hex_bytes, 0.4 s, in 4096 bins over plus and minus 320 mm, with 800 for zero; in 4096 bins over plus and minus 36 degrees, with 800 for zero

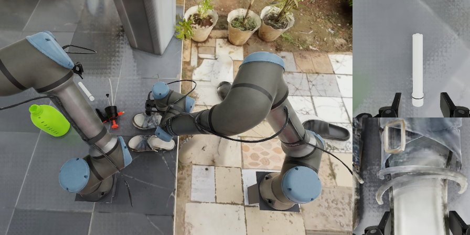R -90 1078 488, 0 100 0, 0 0 100, 73. L -606 990 708, 1 100 -1, 76 0 65, 51. Camera 1269, -3 91 42, 100 3 0

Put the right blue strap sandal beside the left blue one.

8197F68087FE7FC80A9E88008008008008008006AF
